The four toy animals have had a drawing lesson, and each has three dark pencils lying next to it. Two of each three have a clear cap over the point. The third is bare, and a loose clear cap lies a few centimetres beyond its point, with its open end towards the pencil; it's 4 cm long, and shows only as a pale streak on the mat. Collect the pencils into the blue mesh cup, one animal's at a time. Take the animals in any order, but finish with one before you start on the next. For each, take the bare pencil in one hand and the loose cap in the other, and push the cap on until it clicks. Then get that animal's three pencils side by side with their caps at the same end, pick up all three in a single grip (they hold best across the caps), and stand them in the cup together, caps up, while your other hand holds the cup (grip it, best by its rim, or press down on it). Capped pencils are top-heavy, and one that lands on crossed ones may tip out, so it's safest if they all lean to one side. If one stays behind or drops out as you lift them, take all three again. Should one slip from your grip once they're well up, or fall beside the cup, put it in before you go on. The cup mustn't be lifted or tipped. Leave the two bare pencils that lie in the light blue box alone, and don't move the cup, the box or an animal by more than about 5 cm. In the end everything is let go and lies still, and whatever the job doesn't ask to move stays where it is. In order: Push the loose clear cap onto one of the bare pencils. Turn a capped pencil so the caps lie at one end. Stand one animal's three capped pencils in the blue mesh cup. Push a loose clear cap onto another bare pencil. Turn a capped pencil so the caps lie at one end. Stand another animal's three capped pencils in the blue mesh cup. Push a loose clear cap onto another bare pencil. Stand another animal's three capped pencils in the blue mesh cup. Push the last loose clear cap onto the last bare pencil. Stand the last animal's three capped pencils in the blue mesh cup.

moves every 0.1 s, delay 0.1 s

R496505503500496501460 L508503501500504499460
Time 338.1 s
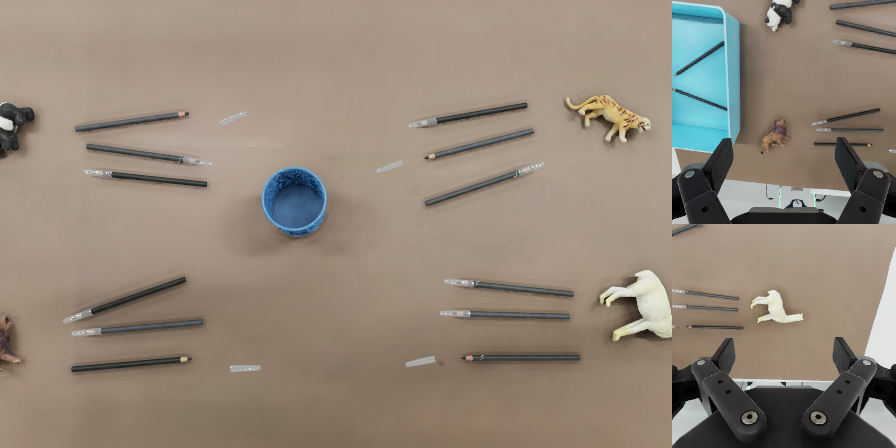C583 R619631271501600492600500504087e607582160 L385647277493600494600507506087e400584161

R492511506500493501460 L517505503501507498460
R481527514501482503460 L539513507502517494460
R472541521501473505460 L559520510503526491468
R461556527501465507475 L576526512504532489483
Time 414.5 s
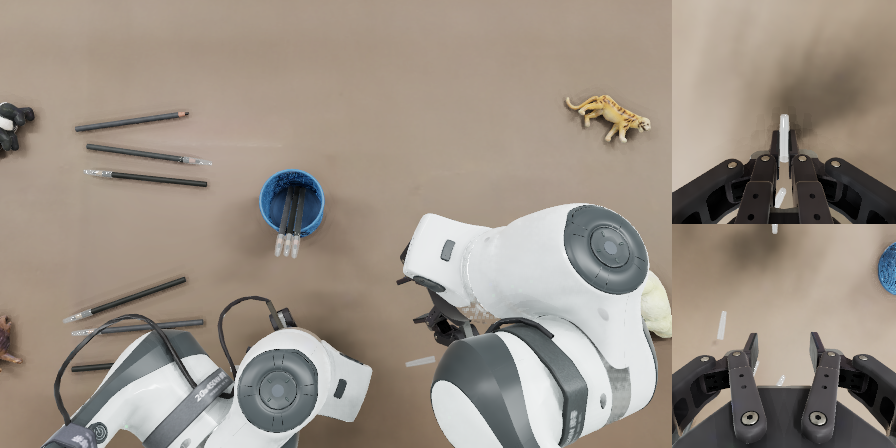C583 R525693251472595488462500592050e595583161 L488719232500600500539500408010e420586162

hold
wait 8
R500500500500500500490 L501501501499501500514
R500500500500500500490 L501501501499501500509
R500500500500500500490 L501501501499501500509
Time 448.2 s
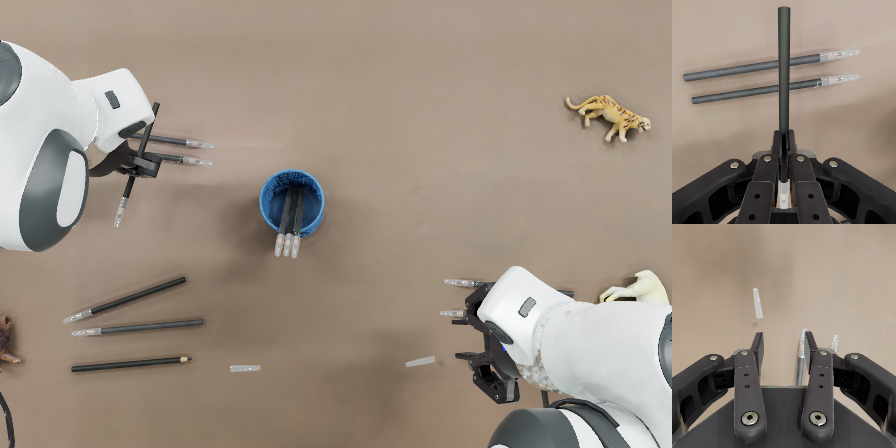C583 R541696238470595497493501600040e593581138 L431706296503600499598497480007e414596185

L503500505498436502492
L503500506498436502492
L502501507498436502492
L502501508498436502492
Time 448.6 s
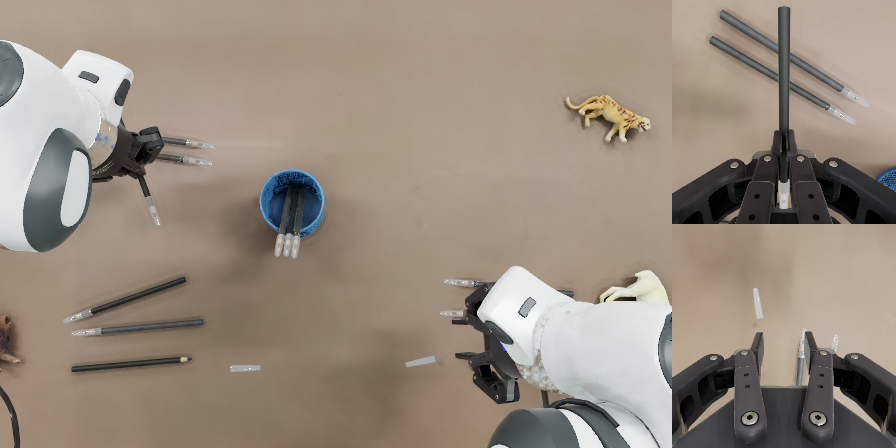C583 R541696238470595497493501600040e593581138 L432706295504600499589497546007e416596185

L502502508498437502492
L502502507497438502492
L501507507498447502492
L500510507498456502492
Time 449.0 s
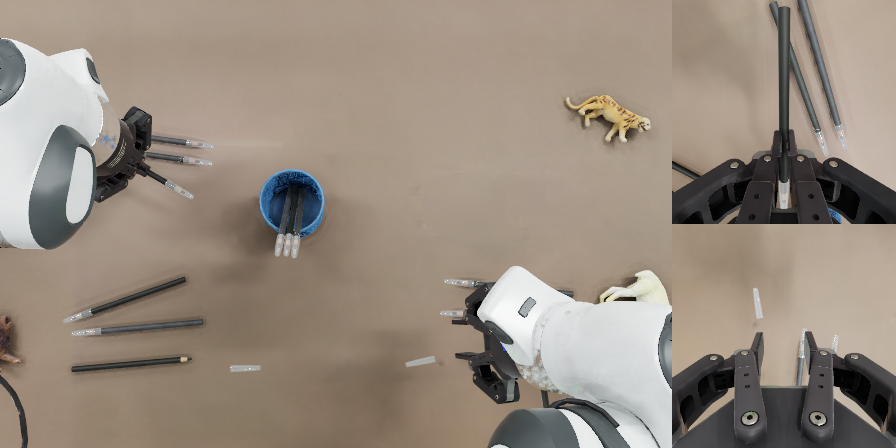C583 R541696238470595497493501600040e593581138 L433706296505600499543498590007e418596185

L499521507499472502492
L499529507500484503492
L498531508501492503492
L498530507501495503492
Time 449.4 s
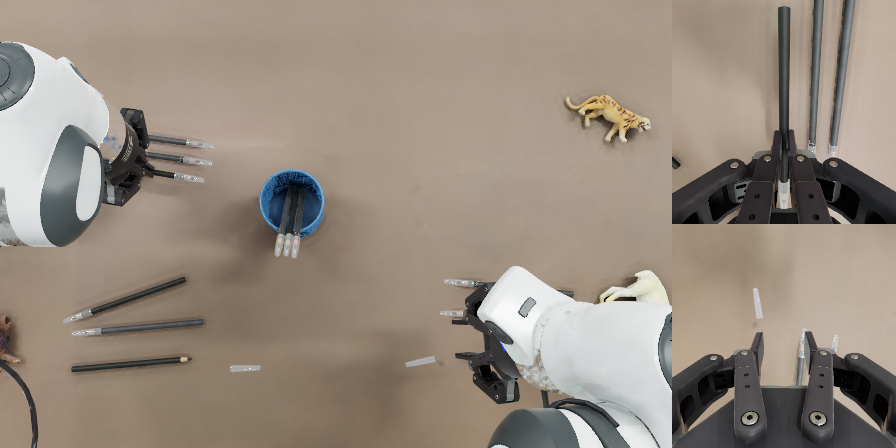C583 R541696238470595497493501600040e593581138 L434711296506600498517501599007e420598187

L498523506501497503492
L499517505501498502492
L499510505502498502492
L500505505502498502492
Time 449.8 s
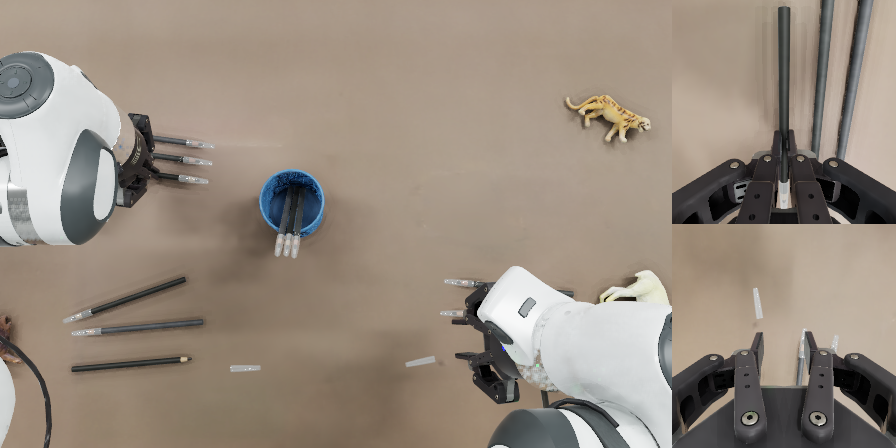C583 R541696238470595497493501600040e593581138 L433718296505600498515502599007e421601190

L500503504
L500502504
L500502504
L500502504
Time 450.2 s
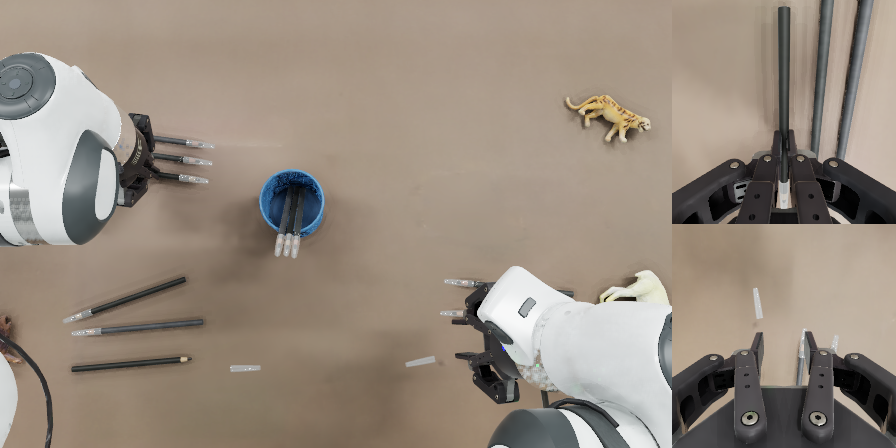C583 R541696238470595497493501600040e593581138 L433718297505600498515501599007e422601190

L500503503
L499503502
L497502501
L497501501
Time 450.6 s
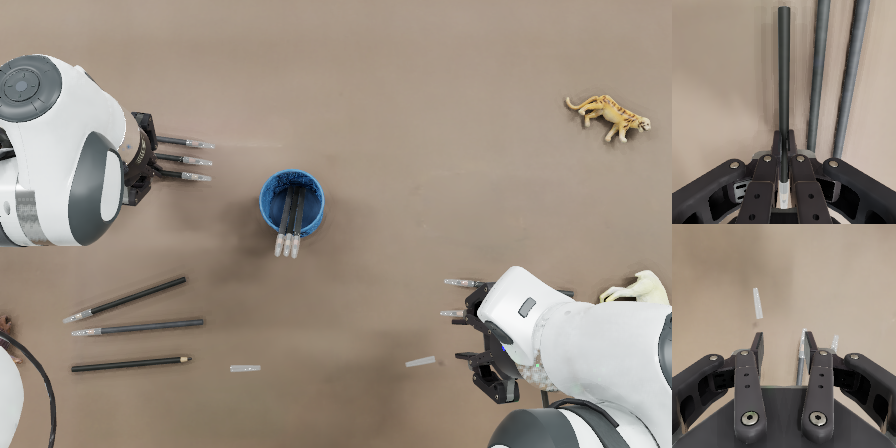C583 R541696238470595497493501600040e593581138 L434719297504600499513500599007e422601190

L497500500
L498499500
hold
hold
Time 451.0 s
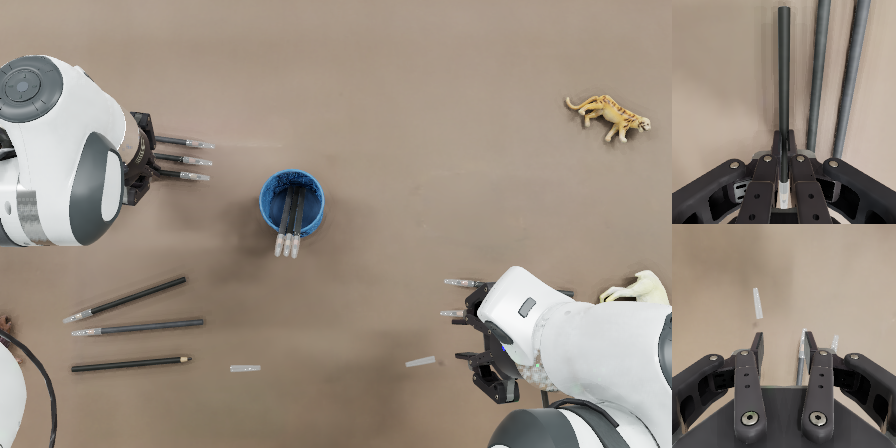C583 R541696238470595497493501600040e593581138 L433719298503600499513500599007e423601190

hold
R499493503500499500492 L500499500500501500514
R499486506499499501492 L500499500500501500511
R497483520497497507492 L501490500500501500511
R495481532495494513500 L503480500
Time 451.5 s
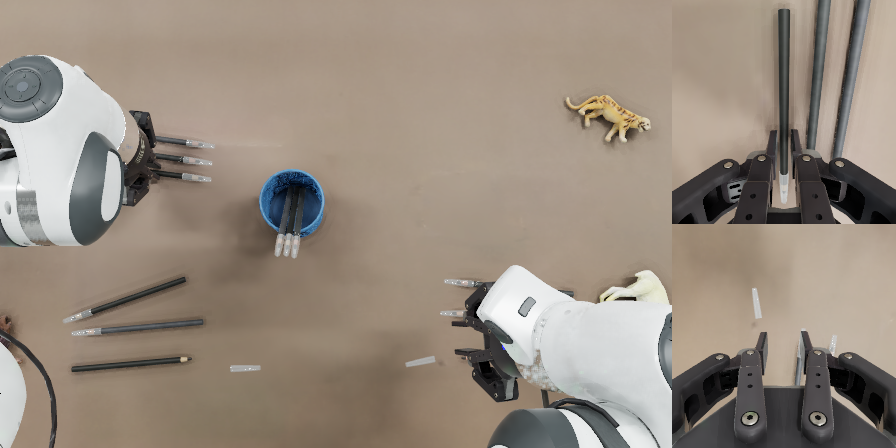C583 R541695239470595498493500600032e594581139 L433719298503600500513500599017e423601190

R487484547493491520500 L517472504500501501500
R478490559491490525500 L529467506499500502500
R463494566490490528500 L540476507499500503500
R454497570490490529500 L545488509499500504500
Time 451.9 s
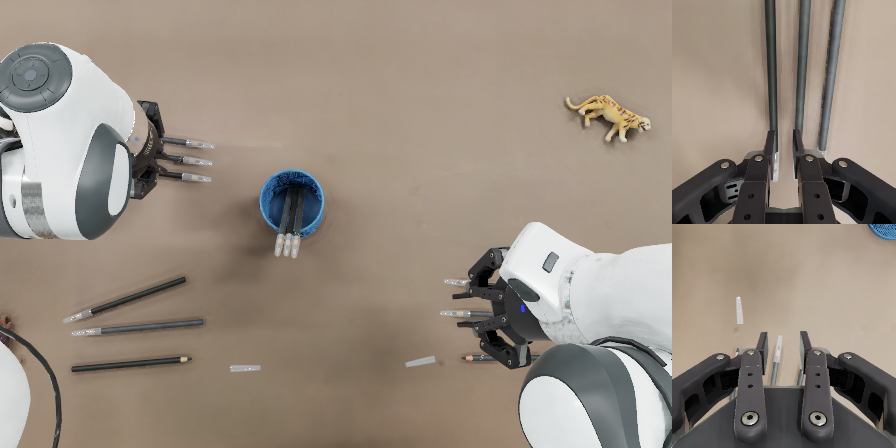C583 R539690250458591492486502599032e596582150 L439713300503600501513499599018e424601190

R444496569491490529500 L533503507499500504500
R438493568492491529500 L518516507498500503500
R433491565493492528500 L505517506498500503500
R429489563494492528500 L498511506
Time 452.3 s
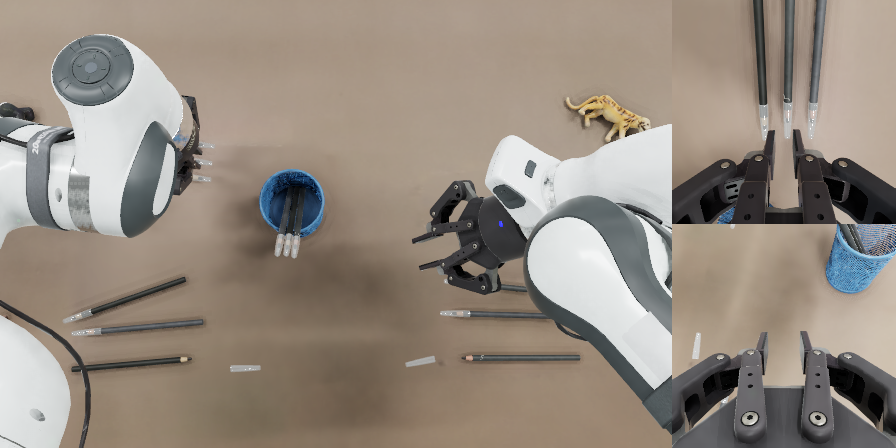C583 R525690267440578482477505597032e599588176 L450713301501600501513499599018e428603190

R424488559495493527500 L497504505
R422488557496493526500 L497499505
R423489554496494525500 L497498504
R425490551496494525500 L497498504
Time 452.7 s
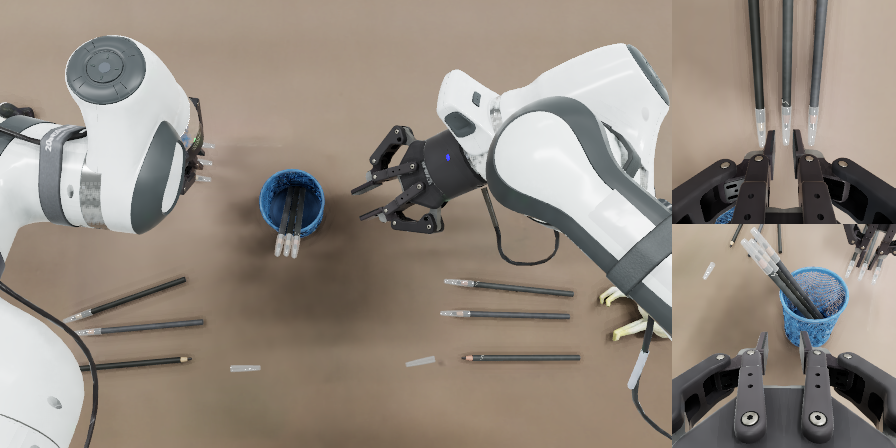C583 R505689282427564474470504595032e598601197 L450715301500600500513500599018e429605191

R436497539496496520500 L497499503
R447504529497498516500 L498500501
R463507518497500511500
R474505510498500508500
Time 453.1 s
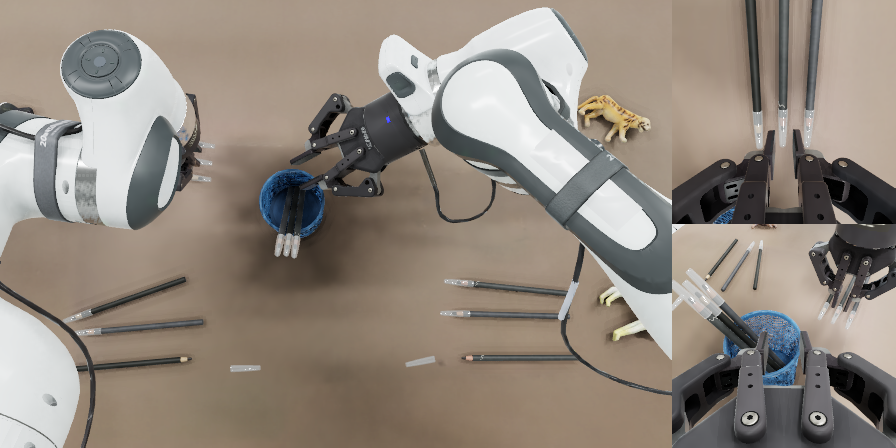C583 R487691291421553470465501594032e593617210 L449714302500600500513500599018e428605192

R485499508499501507500
R492494508499501506500
R496492509499502506500
R497493509499502506500
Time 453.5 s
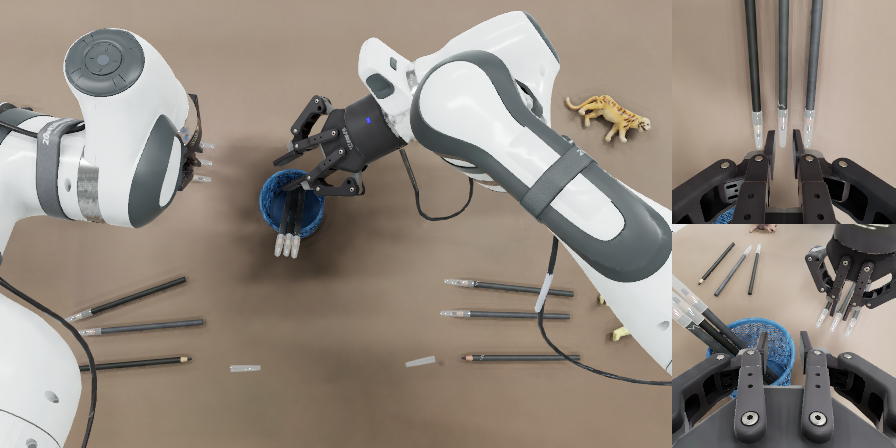C583 R482693291420551469464501593032e591621212 L450715302500600500513500599018e428605192

R497494508499502505500
R497494507499502505500
R498495506499501505500
R499497505499500504500
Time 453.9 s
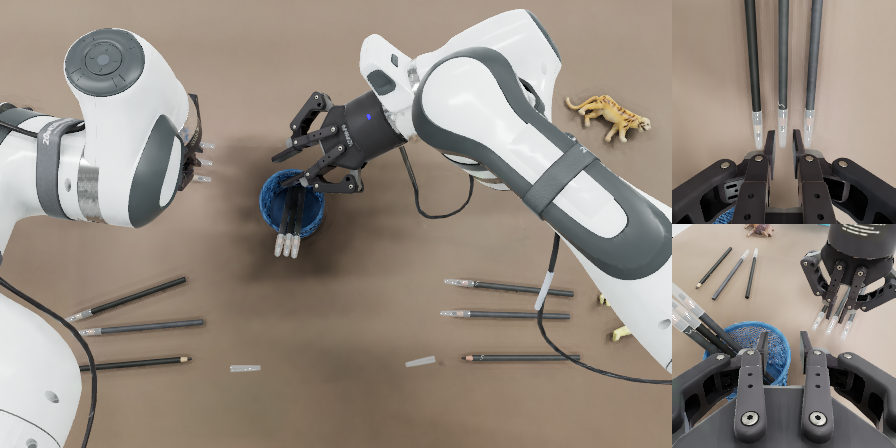C583 R482692292419549469465501594032e591621213 L450715302500600500513500599018e428605192

R500499503
hold
R501498498
R501498497
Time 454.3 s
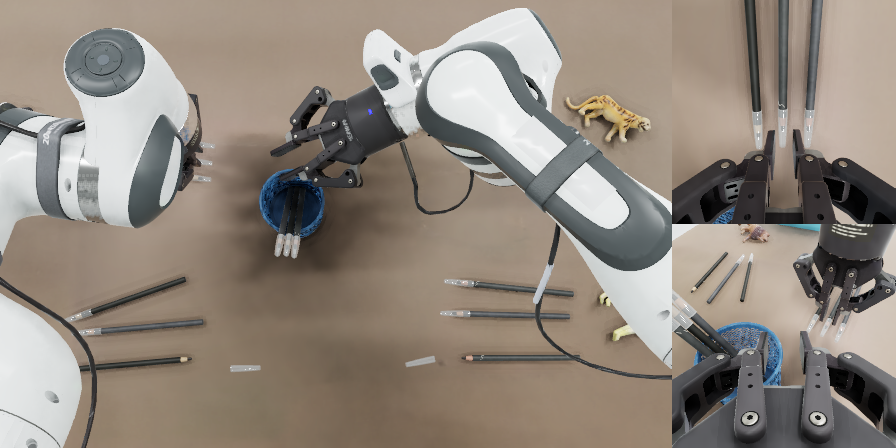C583 R481692294417547470466500594032e591623214 L450715302500600500513500599018e428605192

R501498497
R501499498
hold
hold
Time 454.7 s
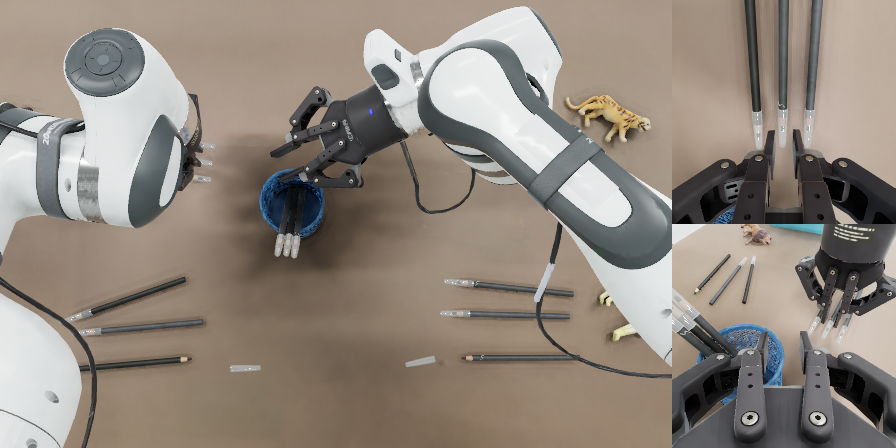C583 R481692294417546469465500594032e591623214 L450715302500600500513500599018e428605192

hold
R500502499 L500501499500500500540
R500504498 L500503499500500500540
R499507498 L500506499500500500540
R498510498 L500508499500500500540
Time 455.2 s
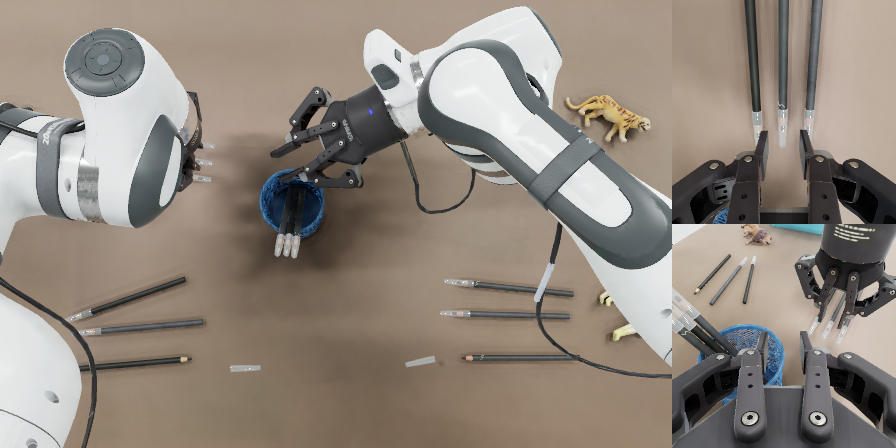C583 R481692293417546469465500594032e591623214 L450715302500600500513500599037e428606192

R497513497 L500511499500500500537
R496515497 L500513499500500500525
R495515497 L500515499500500500512
R494515498 L501515500
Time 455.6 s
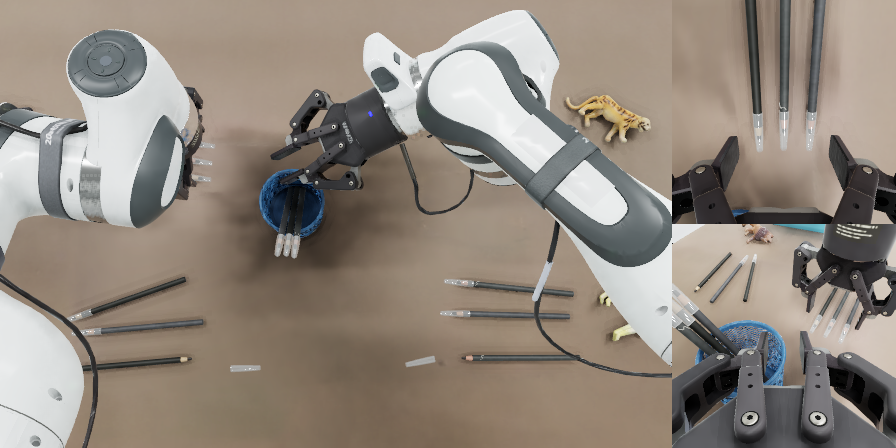C583 R481694293417546468464501593032e591624214 L449716302499600499513501599079e429606193

R494512499 L502515501
R495509500 L502515501
R495507501 L502512502
R496506501502502498500 L502510502
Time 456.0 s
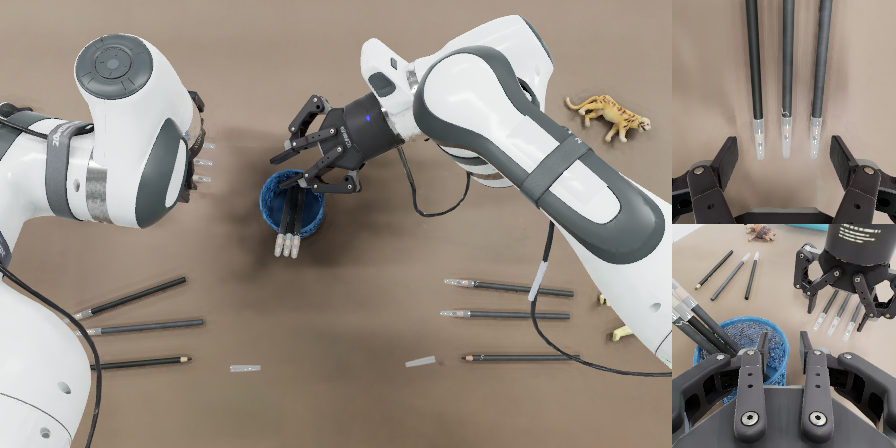C583 R481696292417545467464501593032e591625215 L449719301498600498513502599080e429607194

R496505501502502498500 L503507502
R496505501 L503506502
R497505499 L503506502
R499504499 L503505502
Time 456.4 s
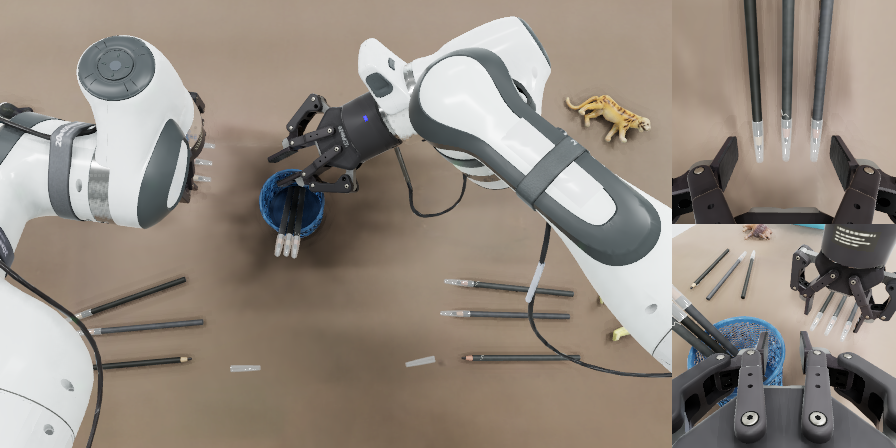C583 R480696293417546469465500594032e591625215 L449720302498600498513502599080e429607194

R501502499 L502505501
R503501499 L502504499
R503500500 L501503499
R503499500 L501501499
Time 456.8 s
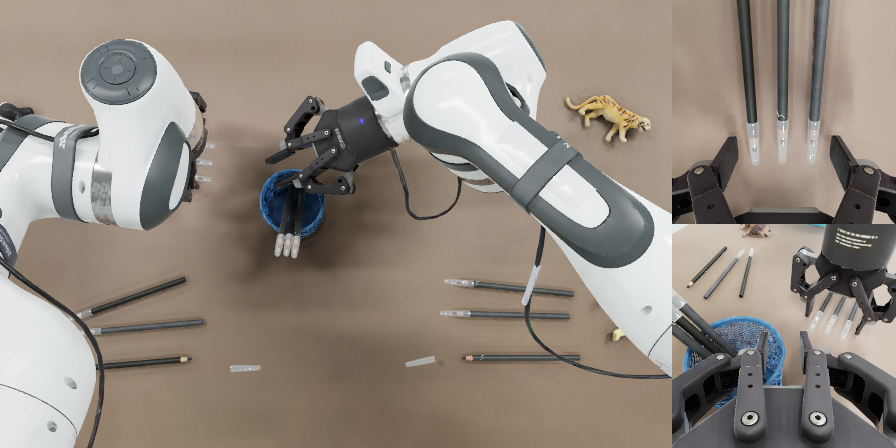C583 R479697293417547469465500594032e590625215 L449721302498600499513501599080e429608194

R503499499
R502499499 L502499499
R502498499 L502499499
R501499499 L501499499
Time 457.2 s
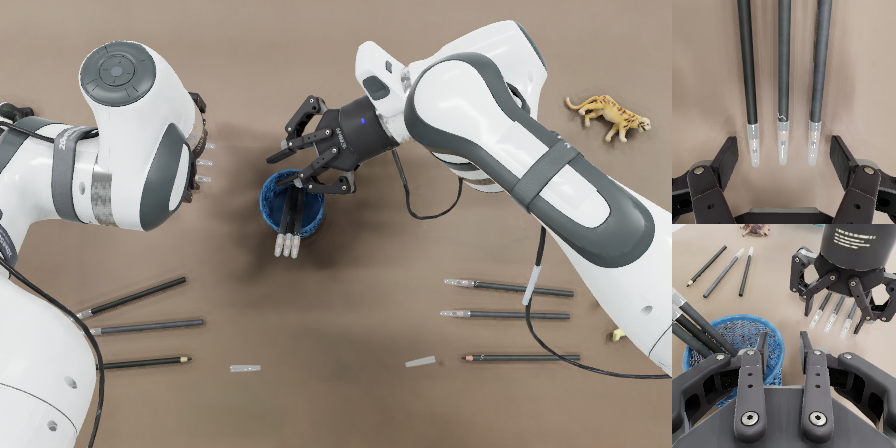C583 R480697293417547470466500594032e590625214 L449721302499600499513501599080e429608194

R501499499
hold
hold
R500500499499500500468 L500499499500501500460
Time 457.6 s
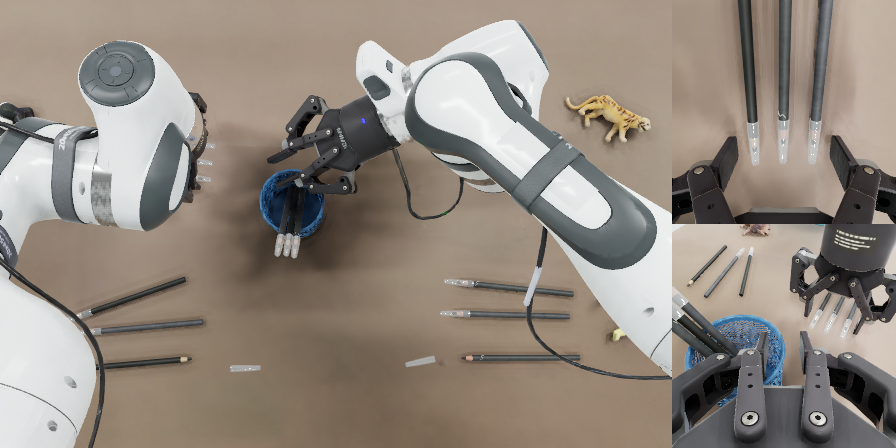C583 R480697293417547470466500594032e590625214 L450721302499600499512501599080e429608194

R500500499500500500468 L500499499500501500460
R500500499500500500468 L500499499500501500460
R500500500500500500484 L500499499500501500460
R500500500500500500494 L500499499500501500460
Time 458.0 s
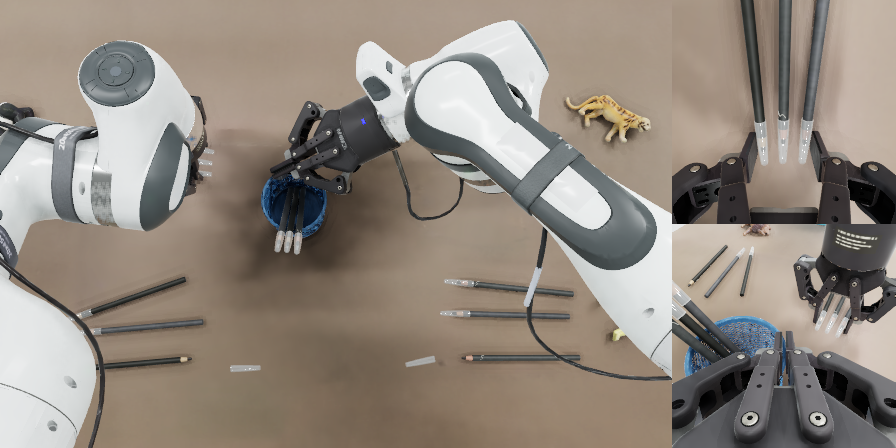C583 R480697292417547470465500594006e590624214 L450721302499600499512501599045e429608194

R500500500500500501494 L500499499500501500460
R500500500500500501494 L500499499500501500469
L500499499500500500470
L500499499500500500470
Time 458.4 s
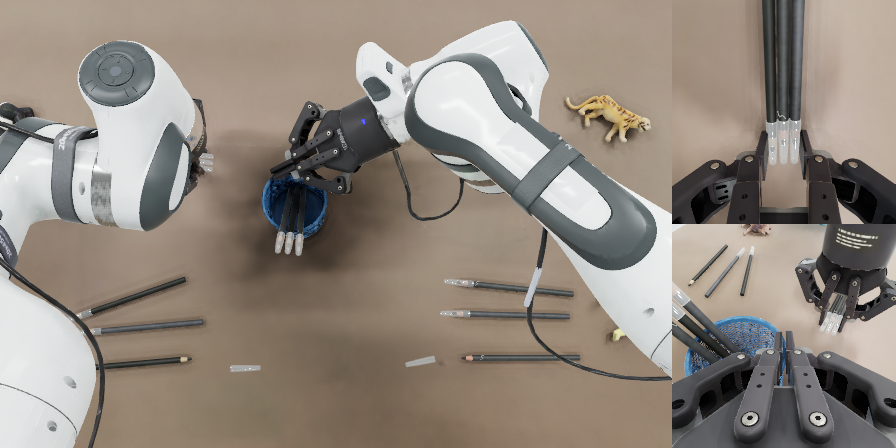C583 R480697292417548470465500594006e590624214 L450721302499600499513501599029e429608194

L500499499500500500470
hold
hold
hold
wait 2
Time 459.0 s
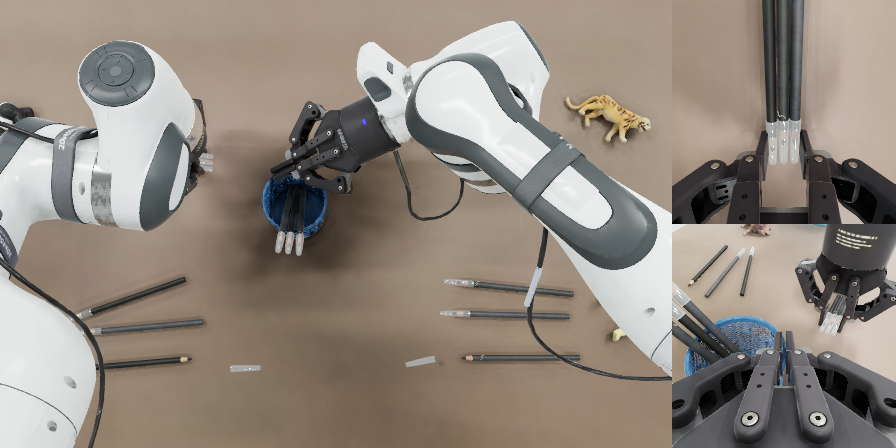C583 R480697292417547470466500594006e590624214 L450721302499600499513501599029e429608194

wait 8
R499501501 L500493500
R499502501 L500485501
R499502501 L499471500
R499502501 L498460499
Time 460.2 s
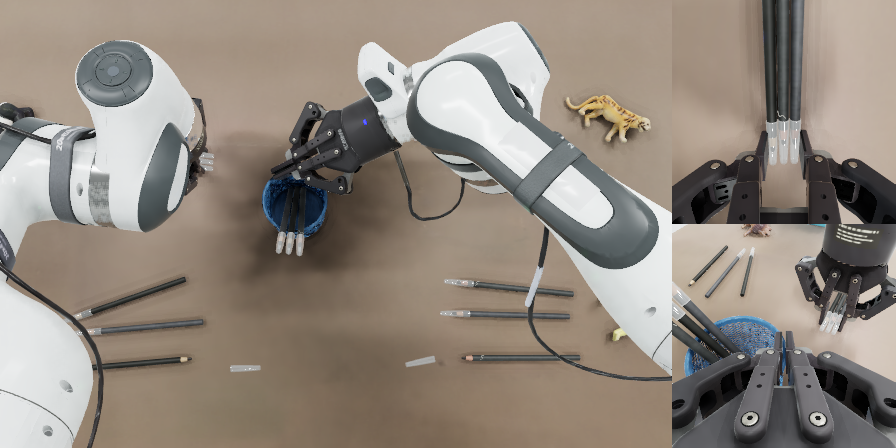C583 R480697292417547470465500594006e591624214 L450720302500600500513500599029e429607194

R499502501 L500453496498501499490
R499502501 L502451494497502498490
R499502501 L508451489492508491490
R499502501 L513452486487513484490
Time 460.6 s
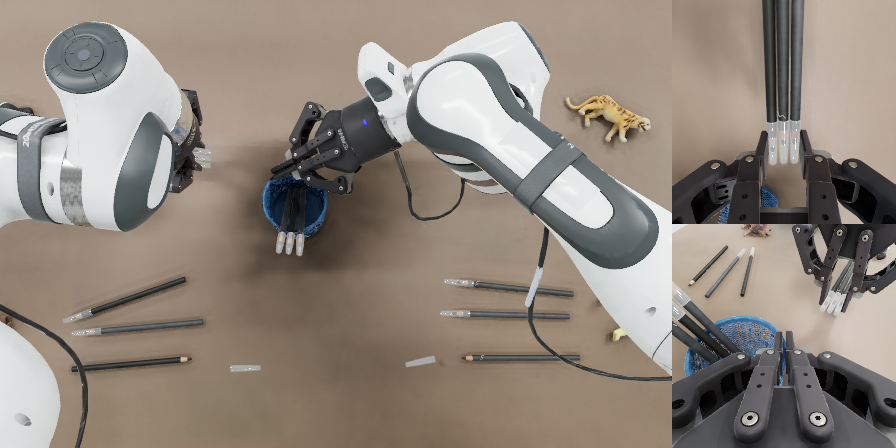C583 R480697292417547470465500594006e591624214 L452706300505600499515501599029e426602190

R499502501 L519450483484517477490
R499502501 L522448483483518473490
R499502501 L525446483484518470490
R499502501 L527446483485518469490
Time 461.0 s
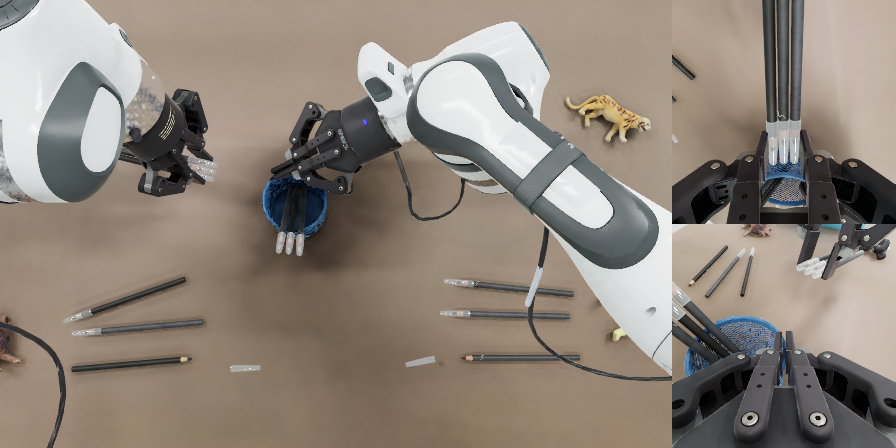C583 R480697292417547470465500594006e591624214 L458691292526594481533510594029e420600189

R499502501 L527446483486517468490
R499502501 L527448484487517467490
R499502501 L527451486488516466490
R499502501 L526454488489515465490
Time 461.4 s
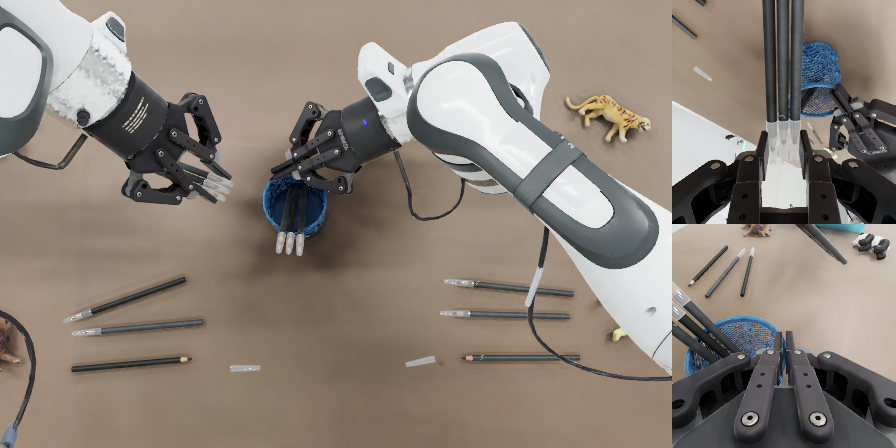C583 R480697292417547470465500594006e591624214 L466674283549579463550509586029e415600192

R499502501 L525455488490513465490
R499502501 L524454488490512464490
R499502501 L522457488491510464490
R499502501 L520460488492509464490
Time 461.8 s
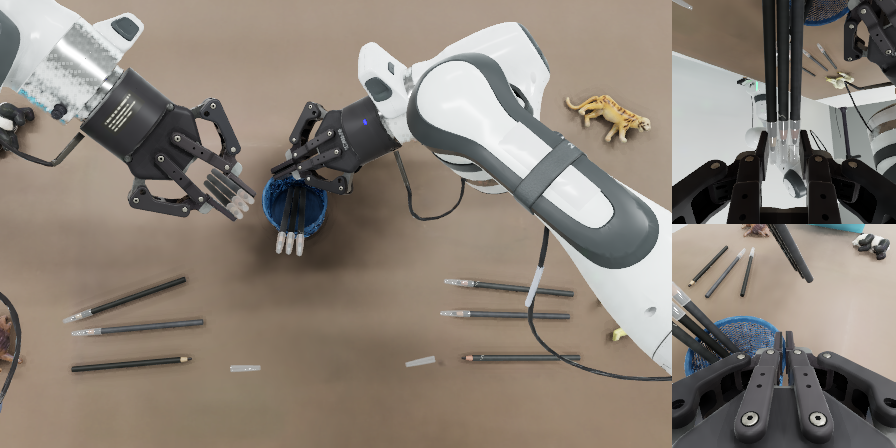C583 R480697292417547470465500594006e591624214 L477655274570547447563493577029e410603196

R499502501 L516480490494507472490
R499502501 L512499491495505479490
R499502501 L507512494496503487490
R499502501 L503516497497502493490
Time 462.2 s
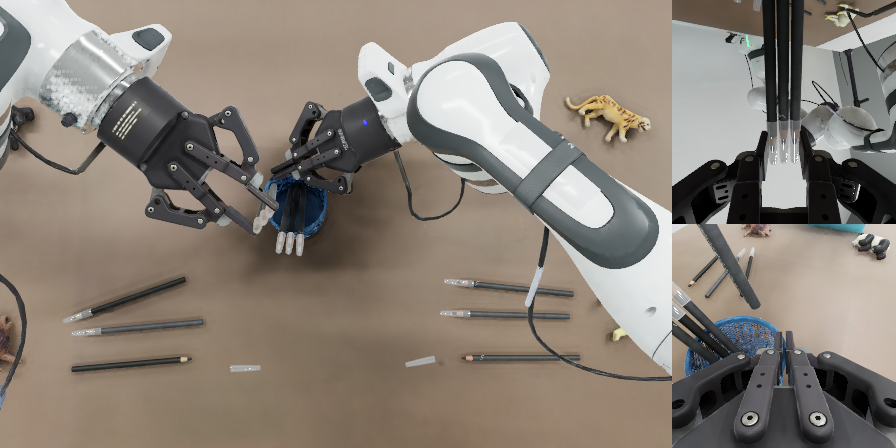C583 R480697292417547470465500594006e591624214 L483648270576526441564479574029e409605198

R499502501 L498511501497501496490
R499502501 L496506505498500497490
R499502501 L496503506
R499502501 L496502507
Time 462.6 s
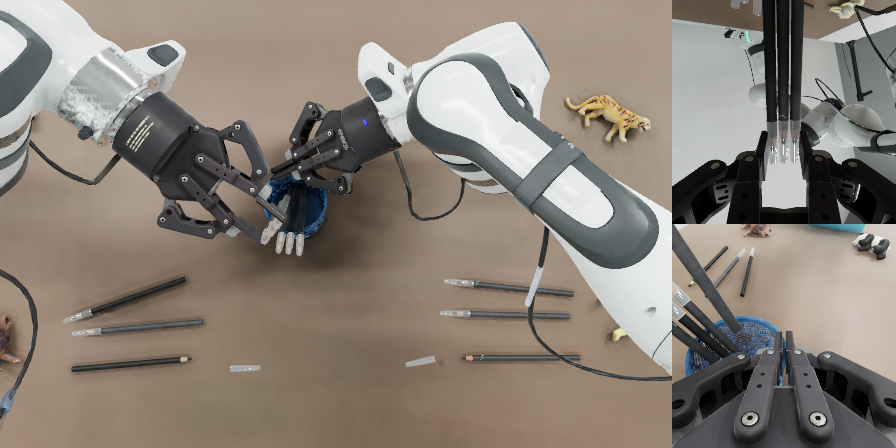C583 R480697292417547470465500594006e591624214 L485651268576521439564477573029e409606199

R499502501 L496502507
R499502501 L496502507
R499502501 L496502506
R499502501 L497502505
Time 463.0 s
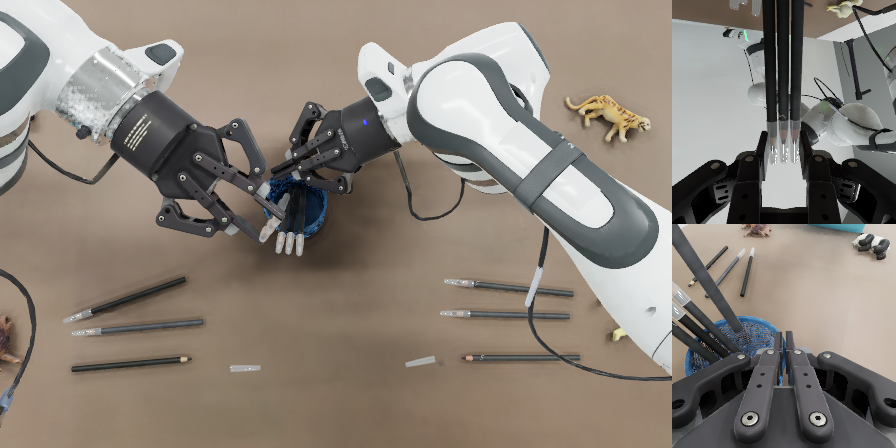C583 R480697292417547470465500594006e591624214 L485652269577520440564477574029e409606199

R499502501 L499501503
R499502501 L500499502
R499502501 L501498501
R499502501 L500498501
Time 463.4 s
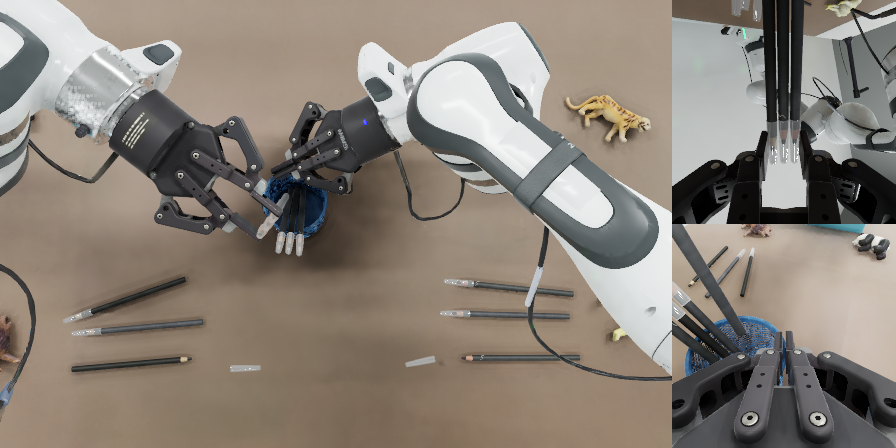C583 R480697292417547470465500594006e591624214 L484652269578519440563477574029e408607201

R499502501
R499502501
R499502501
R499502501
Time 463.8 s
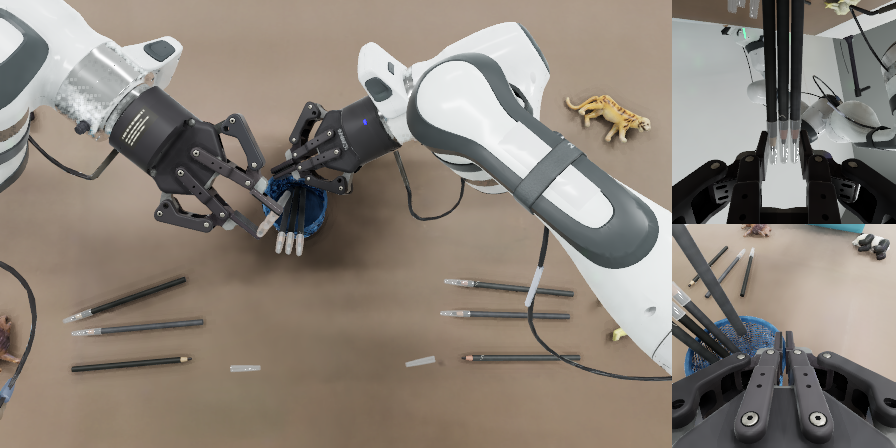C583 R480697292417547470465500594006e591624214 L484652270577519439564476573029e408607201

R499502501
R499502501
R499502501
R499502501
R499502501 L500508501
R499502501 L500516503
R499502501 L501530505
R499502501 L501541508
R500502501 L502549510
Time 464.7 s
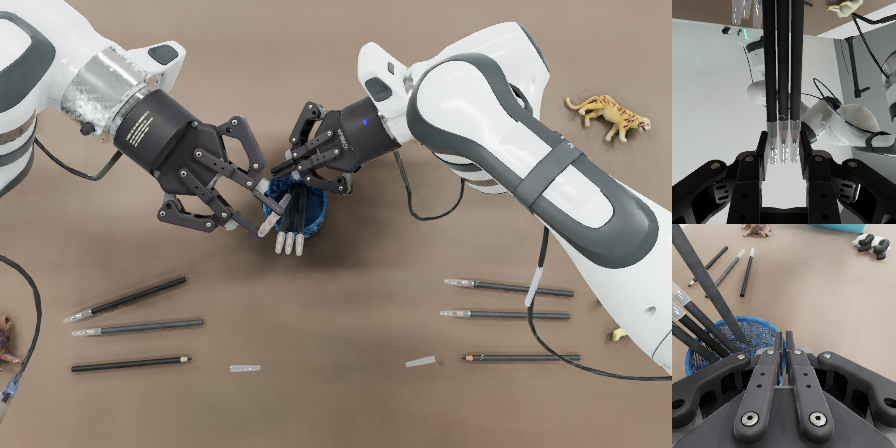C583 R480697292417547470465500594006e591624214 L484656270577517439563478574029e408609203

R500502500 L502550511
R500502501 L502540508503501502490
R500502501 L501534507504501502490
R500502501 L501530505504501503490
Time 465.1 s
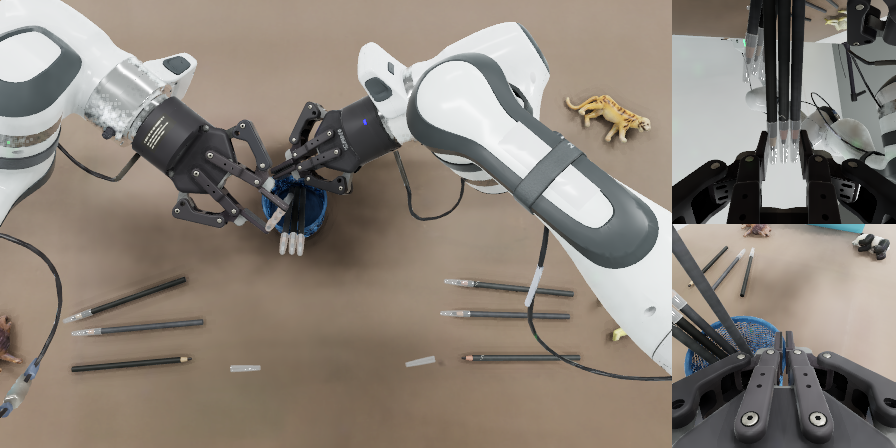C583 R480697292417547470465500594006e591624214 L485667273578515439562479575029e409615207

R500502500 L501528504505502502490
R500502501 L501526503505502502490
R500502501 L501524503505502502490
R500502501 L501523502504501502490
